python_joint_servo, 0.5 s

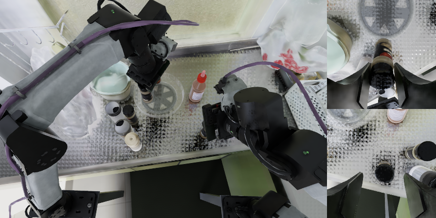R joints 34 60 47 -31 9 9, 250 -164 150, 67 27 -69, 37 -93 -1, 68. L joints -37 122 125 -75 -3 -1, 360 52 164, 27 -14 -95, -57 -82 -4, 38. Camera 65 -13 618, 42 1 -91, 3 -100 0
right.servo_j([0.599, 1.048, 0.818, -0.548, 0.149, 0.156])
right.gripper.move(0.068)
left.servo_j([-0.639, 2.130, 2.174, -1.307, -0.048, -0.014])
left.gripper.move(0.038)

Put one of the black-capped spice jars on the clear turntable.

right.servo_j([0.598, 1.038, 0.816, -0.568, 0.152, 0.161])
right.gripper.move(0.069)
left.servo_j([-0.639, 2.123, 2.148, -1.322, -0.018, -0.019])
left.gripper.move(0.023)
